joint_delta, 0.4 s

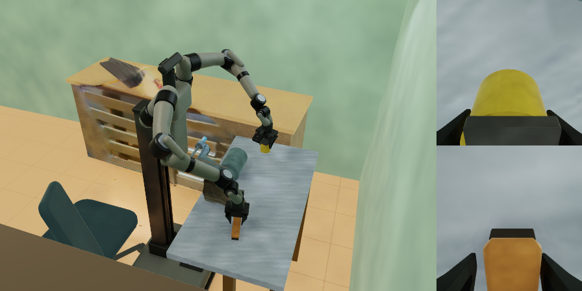R joints -51 60 -70 -94 -13 13 -58, 414 -293 19, -2 0 -100, 98 20 -2, 46. L joints -77 53 -90 -98 1 18 -57, 418 208 107, 1 1 -100, -95 32 0, 55. Camera 743 -1456 1250, -28 78 -56, 94 34 0

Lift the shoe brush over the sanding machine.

R492505499491499499496476 L481365498469425451463489
